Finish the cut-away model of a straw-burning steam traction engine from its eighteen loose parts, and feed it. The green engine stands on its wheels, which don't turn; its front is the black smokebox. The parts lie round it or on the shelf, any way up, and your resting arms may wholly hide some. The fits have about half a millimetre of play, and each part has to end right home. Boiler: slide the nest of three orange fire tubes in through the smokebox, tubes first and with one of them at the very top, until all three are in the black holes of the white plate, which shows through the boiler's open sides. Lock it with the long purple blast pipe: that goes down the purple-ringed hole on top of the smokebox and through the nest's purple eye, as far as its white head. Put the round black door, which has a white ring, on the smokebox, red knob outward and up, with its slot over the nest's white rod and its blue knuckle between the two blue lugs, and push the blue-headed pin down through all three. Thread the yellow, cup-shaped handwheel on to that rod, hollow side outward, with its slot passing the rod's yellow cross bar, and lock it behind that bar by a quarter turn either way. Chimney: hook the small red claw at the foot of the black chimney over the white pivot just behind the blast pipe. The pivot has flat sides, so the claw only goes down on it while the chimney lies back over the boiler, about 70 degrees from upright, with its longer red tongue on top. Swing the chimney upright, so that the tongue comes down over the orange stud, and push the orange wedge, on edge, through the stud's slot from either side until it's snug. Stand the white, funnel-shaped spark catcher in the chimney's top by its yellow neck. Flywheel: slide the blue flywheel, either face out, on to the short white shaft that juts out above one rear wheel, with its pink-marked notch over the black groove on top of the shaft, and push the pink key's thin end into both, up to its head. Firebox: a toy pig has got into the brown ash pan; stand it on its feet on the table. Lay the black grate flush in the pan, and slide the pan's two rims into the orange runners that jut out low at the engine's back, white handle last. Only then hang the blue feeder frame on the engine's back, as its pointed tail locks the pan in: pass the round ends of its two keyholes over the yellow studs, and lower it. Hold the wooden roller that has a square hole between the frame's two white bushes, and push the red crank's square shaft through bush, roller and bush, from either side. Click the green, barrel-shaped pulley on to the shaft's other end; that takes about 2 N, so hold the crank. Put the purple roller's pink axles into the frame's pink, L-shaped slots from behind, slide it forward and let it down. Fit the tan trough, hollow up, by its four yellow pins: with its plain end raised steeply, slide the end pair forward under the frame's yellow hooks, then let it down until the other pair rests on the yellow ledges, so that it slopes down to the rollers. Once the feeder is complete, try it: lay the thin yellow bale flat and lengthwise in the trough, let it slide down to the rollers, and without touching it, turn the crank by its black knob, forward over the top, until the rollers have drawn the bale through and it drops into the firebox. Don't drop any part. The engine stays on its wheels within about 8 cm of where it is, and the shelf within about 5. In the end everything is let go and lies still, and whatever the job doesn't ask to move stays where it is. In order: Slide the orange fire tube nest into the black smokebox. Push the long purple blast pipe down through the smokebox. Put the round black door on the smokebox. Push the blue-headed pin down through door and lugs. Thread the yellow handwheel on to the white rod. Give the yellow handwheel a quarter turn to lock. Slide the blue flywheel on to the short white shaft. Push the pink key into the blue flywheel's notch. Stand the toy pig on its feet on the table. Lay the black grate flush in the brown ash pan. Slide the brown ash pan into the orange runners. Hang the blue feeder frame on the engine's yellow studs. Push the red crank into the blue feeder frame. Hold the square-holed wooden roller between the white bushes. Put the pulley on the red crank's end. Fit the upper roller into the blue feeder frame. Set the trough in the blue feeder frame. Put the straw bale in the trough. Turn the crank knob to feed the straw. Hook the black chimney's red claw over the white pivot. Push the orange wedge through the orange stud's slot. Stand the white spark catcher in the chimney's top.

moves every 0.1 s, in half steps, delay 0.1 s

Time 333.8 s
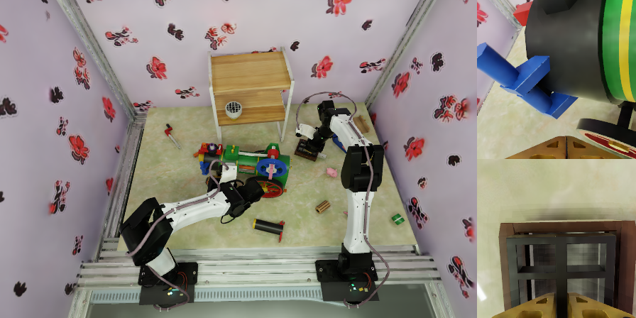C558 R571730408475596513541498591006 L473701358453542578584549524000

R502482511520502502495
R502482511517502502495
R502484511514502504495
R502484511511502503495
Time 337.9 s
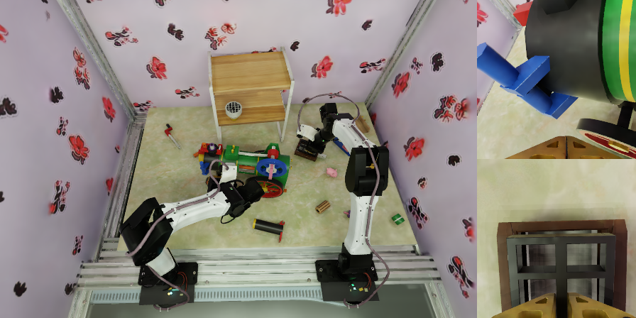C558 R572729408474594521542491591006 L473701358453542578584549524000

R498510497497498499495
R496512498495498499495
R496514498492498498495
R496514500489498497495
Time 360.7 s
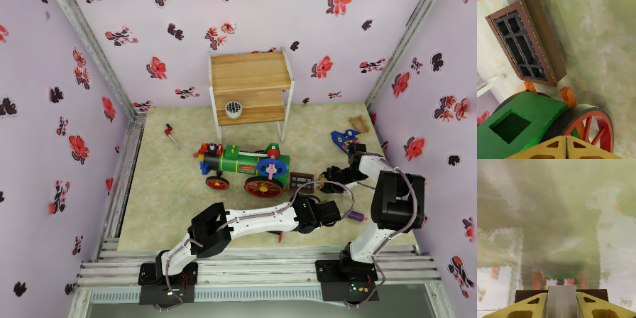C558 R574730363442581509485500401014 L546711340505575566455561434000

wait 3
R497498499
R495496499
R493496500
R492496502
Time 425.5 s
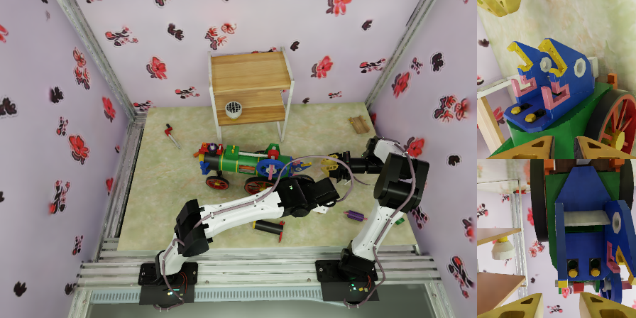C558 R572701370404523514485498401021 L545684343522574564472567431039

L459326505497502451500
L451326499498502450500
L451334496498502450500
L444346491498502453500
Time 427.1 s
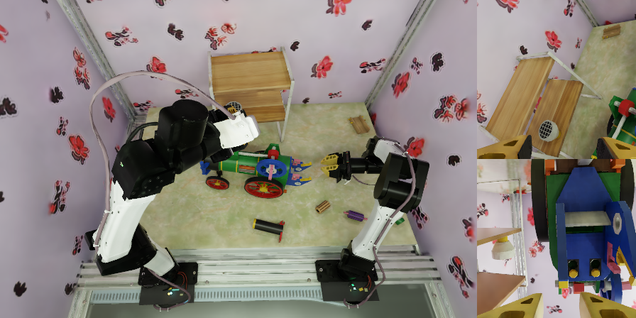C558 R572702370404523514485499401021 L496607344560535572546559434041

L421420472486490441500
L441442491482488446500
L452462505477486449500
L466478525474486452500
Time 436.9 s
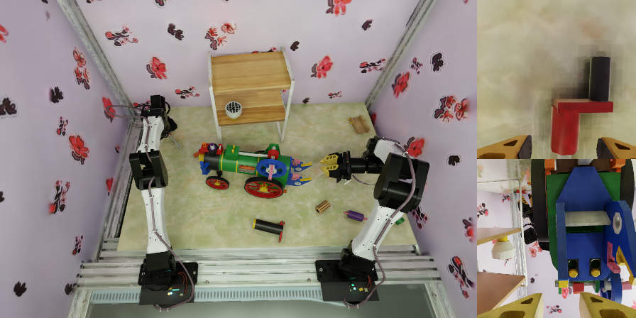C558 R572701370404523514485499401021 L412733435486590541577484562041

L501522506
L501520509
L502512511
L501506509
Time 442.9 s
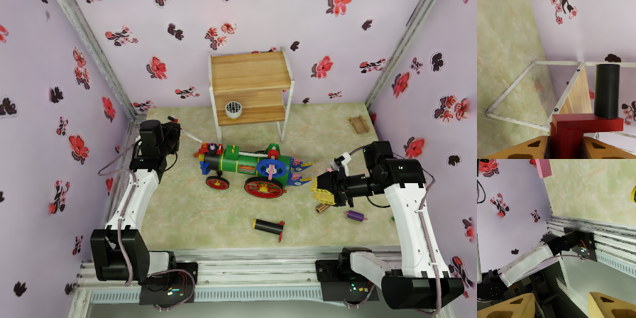C558 R549664325413549506547587483031 L446674392514542590519410539018

R493506500549478492500 L540392474551476477490
R493506504544480492500 L532402476548478479490
R493504504549478492500 L538398470551480477490
R491504505550478491500 L537394469552476474490
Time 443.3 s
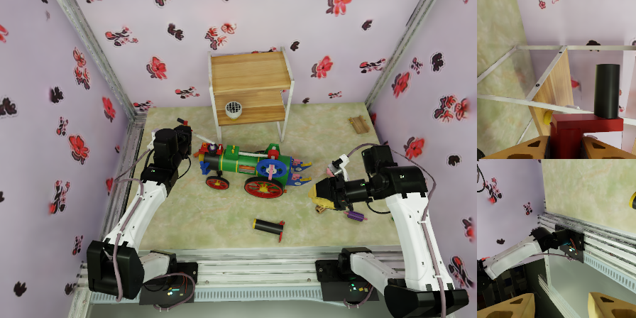C558 R548664322413550506550587498031 L454671388512533593512406532018

R492504507547480493500 L531400470549478476490
R493504511543482493500 L533406474544486476490
R494504517538486494500 L521416476538488478490
R495504519535486496500 L521426476533492478490
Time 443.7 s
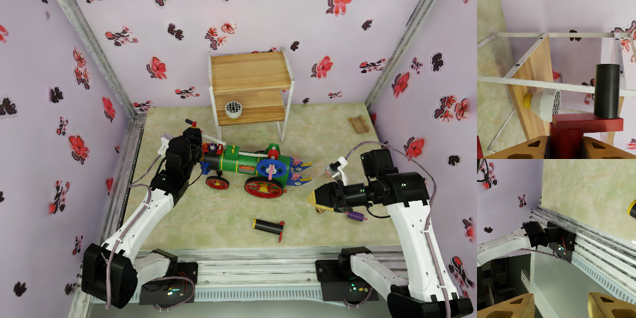C558 R546664319414551506551584516031 L463667384510523597505403523018

R496504521533488497500 L525430476532496479490
R496502521530490496500 L518430480530496480490
R496502521528490497500 L513432483529494483490
R495502519527492498500 L509430483529494483490
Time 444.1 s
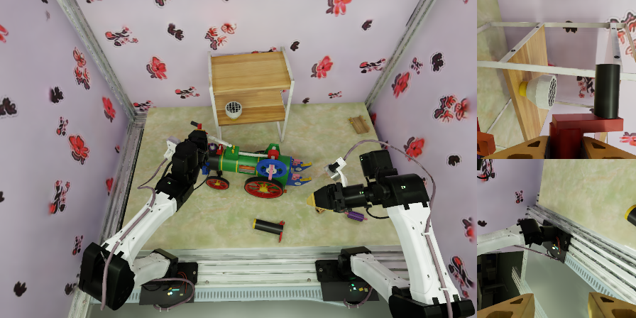C558 R546664318414551506551583523031 L469667382512521597503402521018

R496502521527492498500 L507432484528494484490
R496502521524492497500 L504434486527496482490
R494500517535486496500 L497434488527496482490
R489502513545480494500 L494436490525494483490
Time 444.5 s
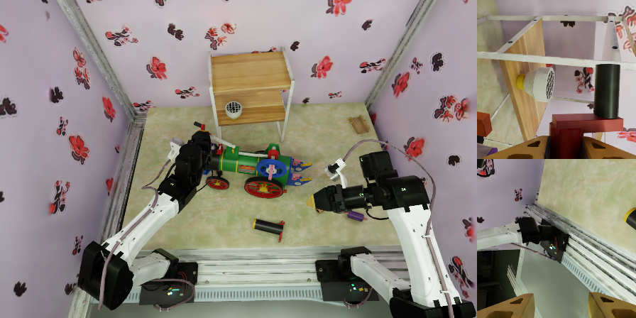C558 R546665318415552506551581528031 L471666381513520597502402520018

R490500515545482494500 L494436490526494485490
R495500519537488497500 L494436490526494485490
R497500527527494498500 L492434491526496485490
R497502530522496498500 L492436491526496485490
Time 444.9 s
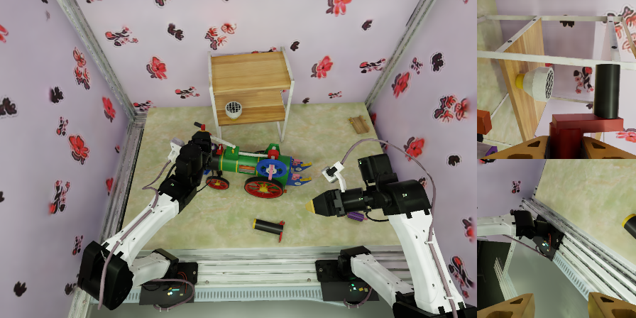C558 R545664316415552506550577540031 L471666380512519597502402519018

R496500528521496499500 L493440492522496487490
R497500527521496499500 L498452497519496489490
R498498524516496500500 L500468500512498493490
R497500518512498500500 L501482502509500495490
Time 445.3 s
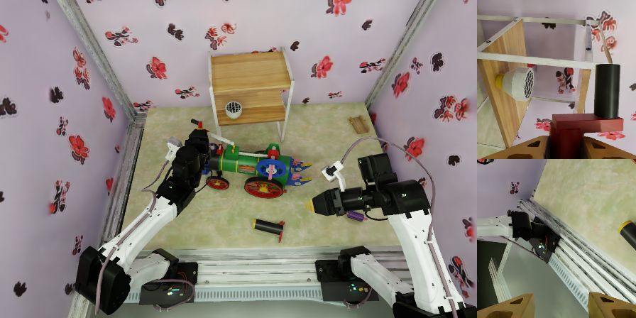C558 R545665317415552508550574545031 L470659379511510599496401511018

R498500513507500500500 L499490503
R500498507
hold
L500504500
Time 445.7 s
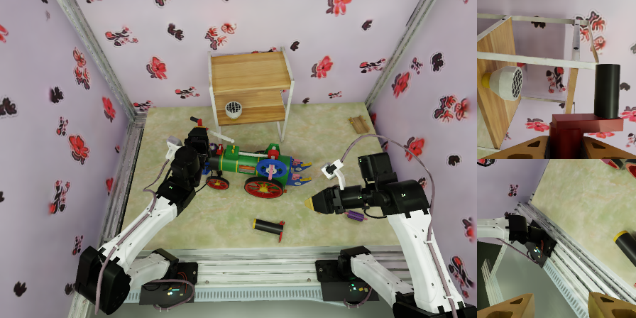C558 R545664319415551510549572549031 L470657379511507599495400508018

L500506500
L503506501
L503506501
L503504501
L500504500
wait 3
R496500493512492497500
R492500491526484496500 L502504499
R490500492539478496500 L502504499
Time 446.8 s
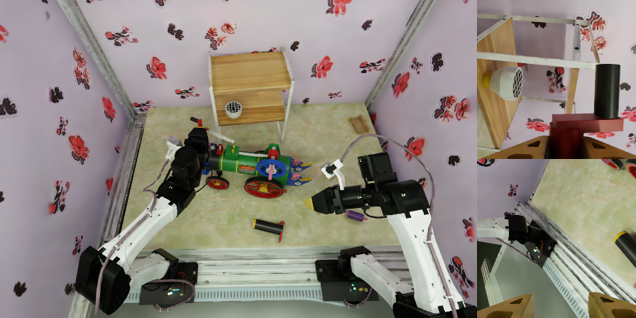C558 R544665319415552509549571551032 L470658379511507599495400508018

R488502495547476493500
R489504497553474495500
R488504500554474494500
R488504507554474494500
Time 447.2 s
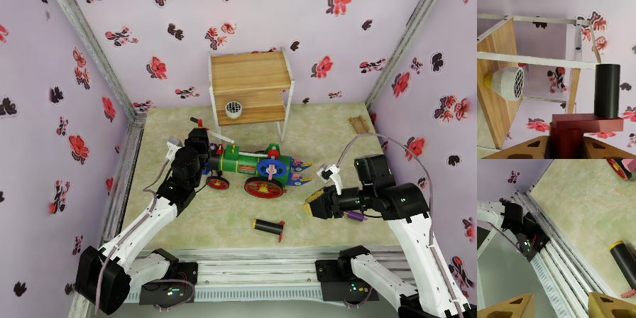C558 R543664317415552509542557570032 L470658379511508599495400508018

R484504509555474495500
R484504512557476494500
R483502515558476496500
R482498517560478495500
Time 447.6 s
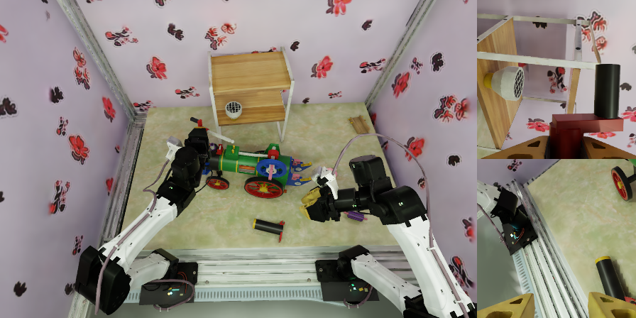C558 R540665317415552510533538587032 L470658379511508599495400508018

R481496523560478495500
R479496527561478497500
R478494529561480497500
R474494531561480497500
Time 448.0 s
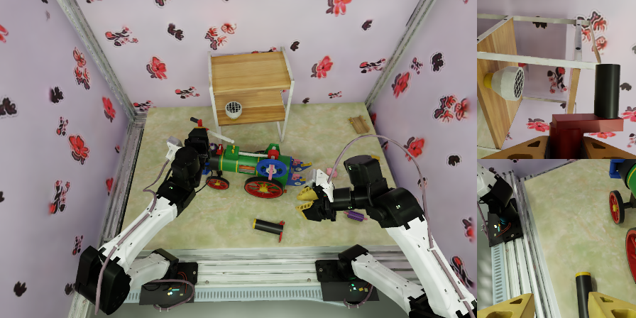C558 R538665319415551512524517596032 L470658379511508599495400508018

R471492533561482497500
R468490540562482498500
R466490545562484498500
R464486549562486498500
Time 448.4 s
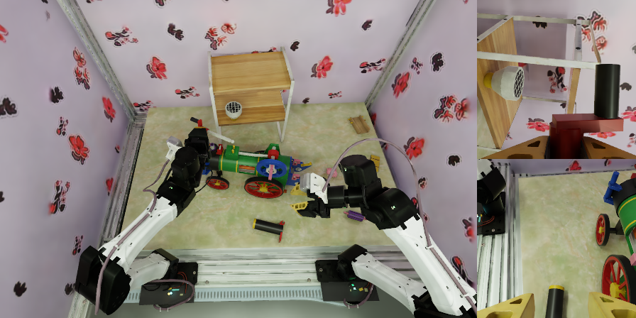C558 R533663322414548517512487598032 L470658379511508599495400508018

R460484551563488497500
R455484554563490497500
R453482558564492499500
R451478563566496501500
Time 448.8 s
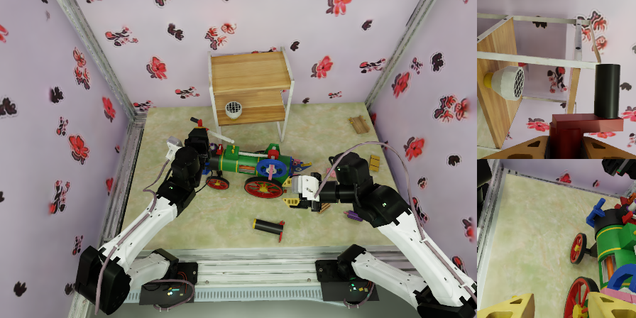C558 R527662327413545521503462592032 L470658379511508599495400508018

R449474567566498501500
R445468572567500503500
R441462574568502504500
R438458580568508504500
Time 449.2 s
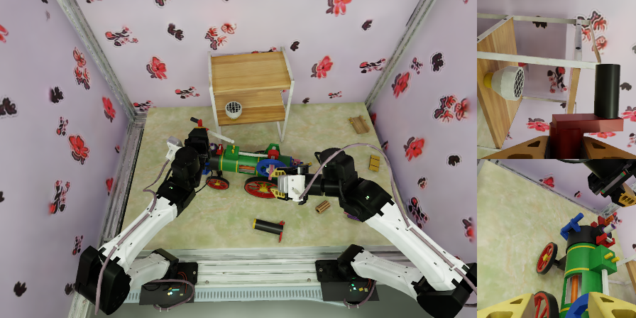C558 R519661336413540529498439579032 L470658379511508599495400508018

R437454581569512506500
R456458563553512508500
R458452567550514510500
R456448570551518512500
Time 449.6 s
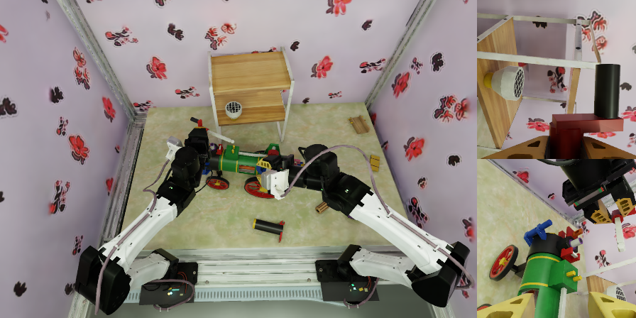C558 R511659344413532539499422562032 L470658379511508599495400508018

R457456560544516511500
R456452563545520513500
R461442565544522516500
R460440566544522516500
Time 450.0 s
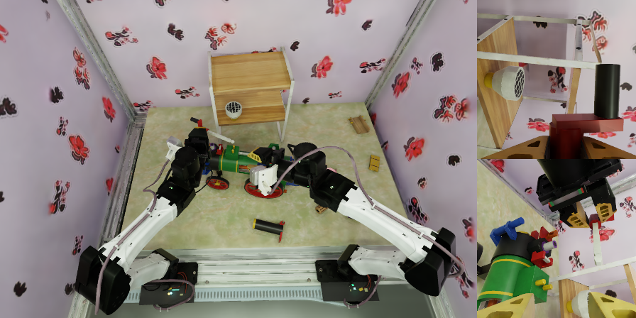C558 R503658352415524548503412548032 L470658379511508599495400508018

R474448550534518515500
R478450541527516514500
R479448531524512514500
R475458529519510512500
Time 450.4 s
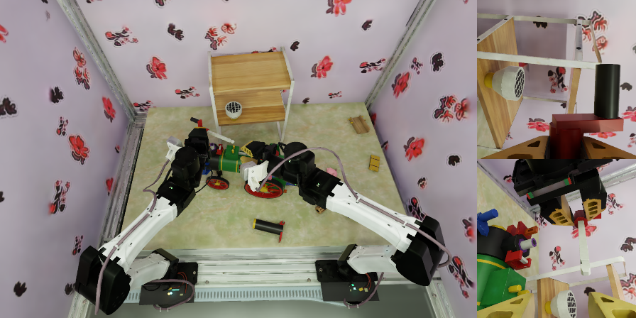C558 R499658358418519554505408540032 L470658379511508599495400508018

R476464526517510509500
R479462524515508510500
R483458522516508511500
R483458522516508511500
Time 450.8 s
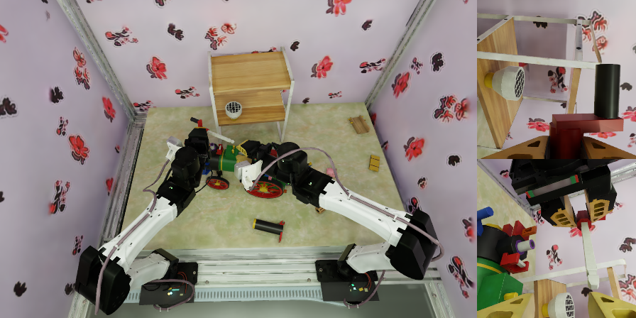C558 R496660360419519556504407538032 L470658379511508599495400508018

R482460520514508512500
R481460518513506511500
R487458517513506511500
R492454514512506512500
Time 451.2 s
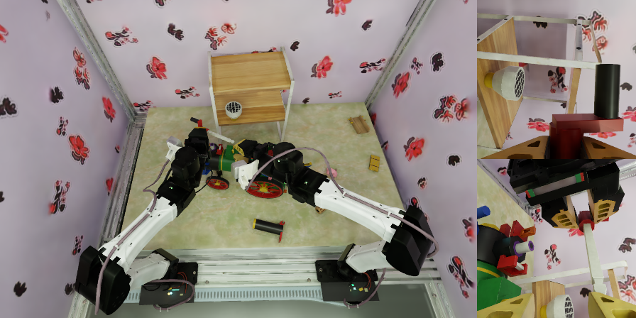C558 R494662362420519557504407536032 L470658379511508599495400508018

R494454510513506513500
R494454510513506513500
R494456510512506512500
R494458510511504510500
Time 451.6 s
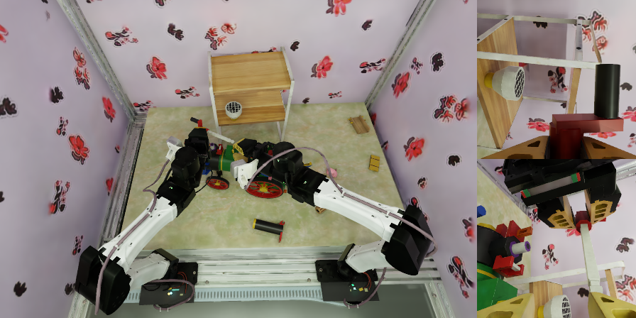C558 R494660362420517558505406535032 L470658379511508599495400508018

R495464508508504509500
R497474506507502508500
R499488503
hold
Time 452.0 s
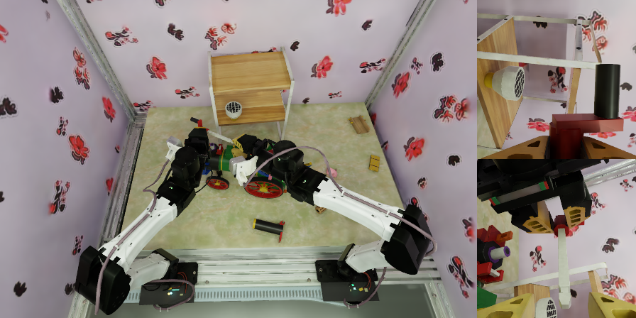C558 R493655363420511559510405531032 L470658379511508599495400508018

hold
R500504500
R500504500
R500504500
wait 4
R493504504501500497500
R487504510503500494500
R489502509503500494500
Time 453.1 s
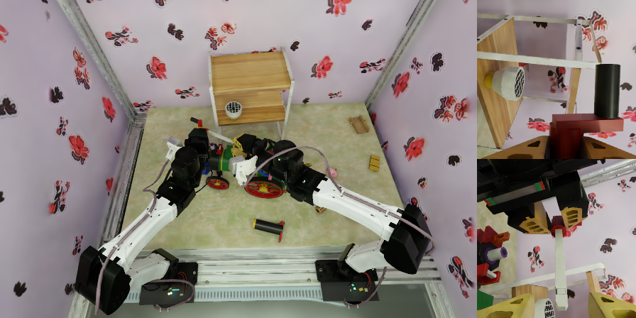C558 R493656364420511559509405530032 L470658379511508599495400508018

R493500504
hold
hold
hold
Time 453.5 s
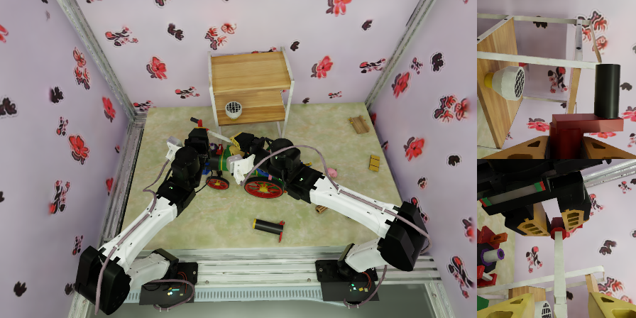C558 R492656365420511559508405529032 L470658379511508599495400508018

hold
R491504505
R484506512
R476510519
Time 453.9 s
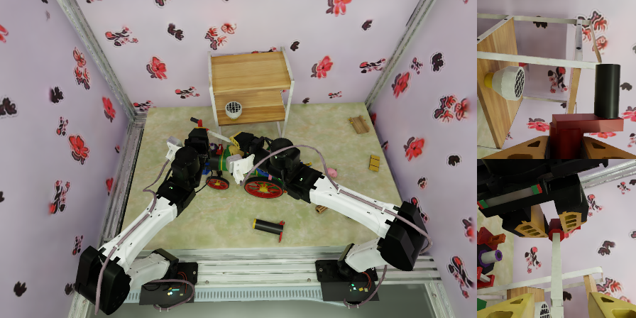C558 R491655365420511560508404528032 L470658379511508599495400508018

R474514520
R483512515
R486506511
R486502511
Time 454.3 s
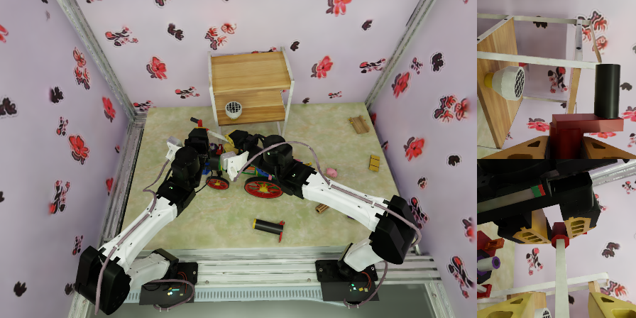C558 R487657368421512560507405529032 L470658379511508599495400508018

R484500512
R489506509
R491508508
R489506509
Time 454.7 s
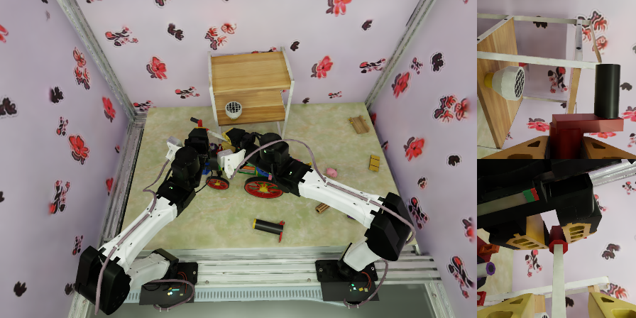C558 R485657369421512560507405529032 L470658379511508599495400508018

R486502511
R486502511
R491502508
R495504503
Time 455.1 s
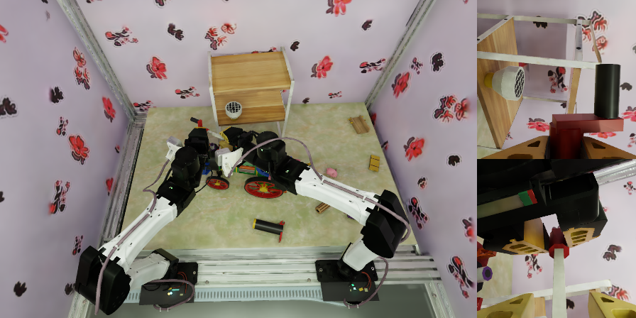C558 R483657371421512560507405529032 L470658379511508599495400508018

R498504501
hold
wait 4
R498502501500500500469
R498500501501500502469
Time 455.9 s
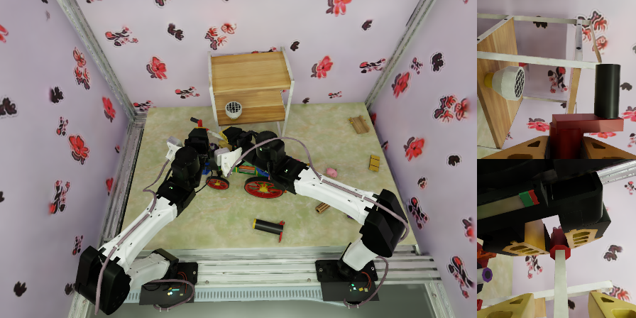C558 R483657371421513560507405529014 L470658379511508599495400508018

R500500500501500502487
R500500500501500502494
R500500500501500502494
R500500500501500502494
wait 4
L501500502498500501514
L501500502498500501512
